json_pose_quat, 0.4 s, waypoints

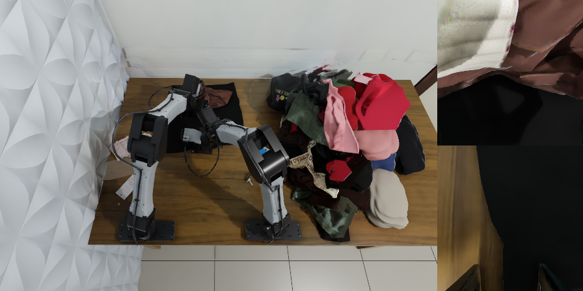R 342 66 28, 11 53 -84, 99 -4 11, 42. L 533 85 48, 49 -5 -87, -15 -99 -2, 98. Camera -130 -20 935, 47 -1 -88, 0 -100 1
{"right": {"position": [0.342, 0.066, 0.028], "rotation": [0.153, -0.683, -0.675, -0.234], "gripper": 0.042}, "left": {"position": [0.533, 0.085, 0.048], "rotation": [0.007, 0.964, -0.074, 0.257], "gripper": 0.098}}

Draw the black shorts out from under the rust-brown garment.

{"right": {"position": [0.341, 0.064, 0.017], "rotation": [0.159, -0.666, -0.690, -0.233], "gripper": 0.041}, "left": {"position": [0.539, 0.085, 0.041], "rotation": [0.007, 0.963, -0.081, 0.257]}}
